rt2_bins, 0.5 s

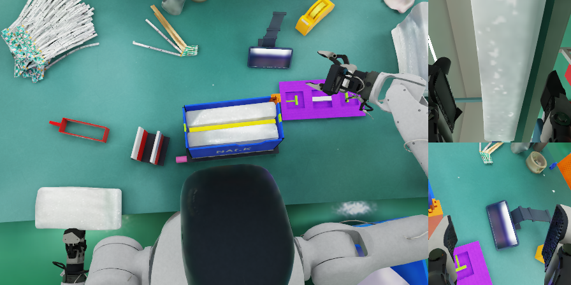R 494 -285 343, 49 78 -38, 85 -34 40, 85. L 65 502 25, 100 -7 -3, -3 0 -100, 78. Camera 147 17 1279, 16 -1 -99, -6 -100 0

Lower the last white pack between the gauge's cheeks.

0 128 128 128 128 128 128 78 140 128 128 128 124 127 92
